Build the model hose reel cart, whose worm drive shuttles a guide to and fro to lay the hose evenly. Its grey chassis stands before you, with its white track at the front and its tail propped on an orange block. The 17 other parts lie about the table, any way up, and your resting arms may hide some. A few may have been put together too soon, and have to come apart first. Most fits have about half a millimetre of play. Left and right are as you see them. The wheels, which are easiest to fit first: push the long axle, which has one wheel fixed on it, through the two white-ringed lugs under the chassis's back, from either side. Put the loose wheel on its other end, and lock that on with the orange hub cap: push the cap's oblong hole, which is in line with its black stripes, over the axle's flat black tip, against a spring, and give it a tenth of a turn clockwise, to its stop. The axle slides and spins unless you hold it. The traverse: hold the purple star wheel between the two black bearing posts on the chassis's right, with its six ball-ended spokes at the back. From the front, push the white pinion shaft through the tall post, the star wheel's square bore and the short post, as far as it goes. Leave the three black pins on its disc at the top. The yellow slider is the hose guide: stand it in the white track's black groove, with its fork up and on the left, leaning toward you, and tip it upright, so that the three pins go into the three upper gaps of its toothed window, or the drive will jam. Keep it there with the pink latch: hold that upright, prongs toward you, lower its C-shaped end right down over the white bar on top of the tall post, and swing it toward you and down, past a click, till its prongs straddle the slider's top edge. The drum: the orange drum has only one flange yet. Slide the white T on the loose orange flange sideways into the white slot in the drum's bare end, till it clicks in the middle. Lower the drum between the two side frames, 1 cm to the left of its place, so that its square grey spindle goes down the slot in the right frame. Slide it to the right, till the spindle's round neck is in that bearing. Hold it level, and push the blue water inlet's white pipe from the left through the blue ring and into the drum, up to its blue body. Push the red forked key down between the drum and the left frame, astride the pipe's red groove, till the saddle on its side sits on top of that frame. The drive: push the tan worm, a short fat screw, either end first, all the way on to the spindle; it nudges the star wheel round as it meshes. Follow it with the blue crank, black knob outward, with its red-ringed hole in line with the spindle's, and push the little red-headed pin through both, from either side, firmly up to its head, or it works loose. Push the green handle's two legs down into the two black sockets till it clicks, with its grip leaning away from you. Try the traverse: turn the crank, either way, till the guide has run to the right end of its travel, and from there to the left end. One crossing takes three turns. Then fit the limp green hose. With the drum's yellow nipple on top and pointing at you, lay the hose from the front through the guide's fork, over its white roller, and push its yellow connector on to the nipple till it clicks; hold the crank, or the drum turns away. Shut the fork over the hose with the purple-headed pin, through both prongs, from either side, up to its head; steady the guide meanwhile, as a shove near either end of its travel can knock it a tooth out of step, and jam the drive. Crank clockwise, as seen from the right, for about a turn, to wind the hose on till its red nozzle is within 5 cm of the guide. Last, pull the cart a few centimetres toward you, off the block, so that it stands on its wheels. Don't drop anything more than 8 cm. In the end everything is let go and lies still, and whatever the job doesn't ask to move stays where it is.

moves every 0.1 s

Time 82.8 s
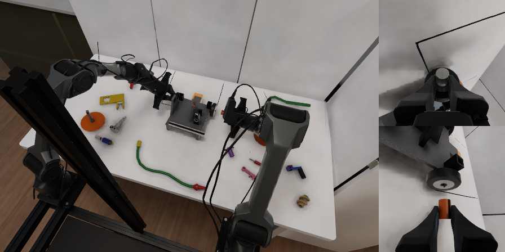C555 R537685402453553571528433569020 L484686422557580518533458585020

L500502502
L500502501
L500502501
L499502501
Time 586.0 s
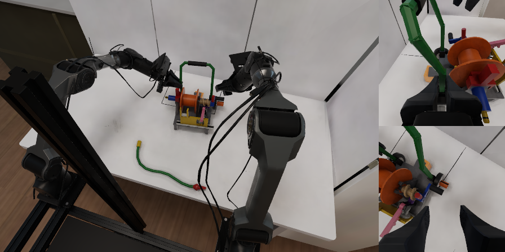C555 R539652401483590541595505530049 L492665420587547485483500401010

R481489513503515500491 L498510499
R477501517503520499491 L498510499
R484502515503515499495 L498510499
R486504516504515499493 L498510499
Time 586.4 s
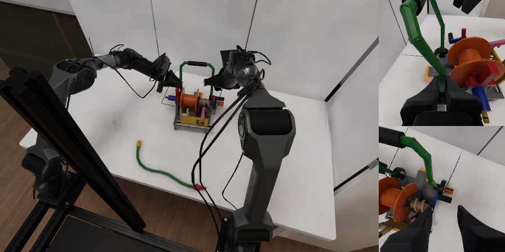C555 R531651405492589545599503512039 L492665420587547485484500401010

R488504516503514499493 L498510499
R488504517504516500500 L498510499
R490502513503511500500 L499510499
R492501511503509500494 L498510499
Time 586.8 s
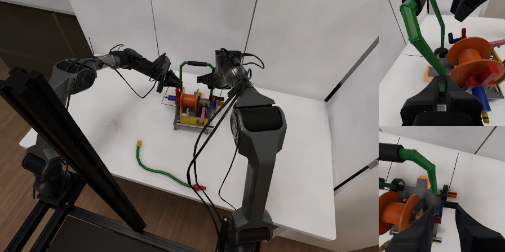C555 R527653408499588547600502498034 L492665420587547485484500401010

R493500510503507499494 L498510499
R493500510503507499500 L498510499
R493500509502507499500 L499509499
R493500509502506499500 L499509499
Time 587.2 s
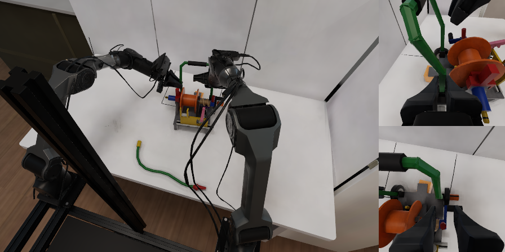C555 R525654411504587549599501489029 L492665420587547485484500401010

R494500508502506500500 L498509499
R495501507501506499500 L498509499
R497501505501505499500 L499509499
R499500503500503499500 L499509499
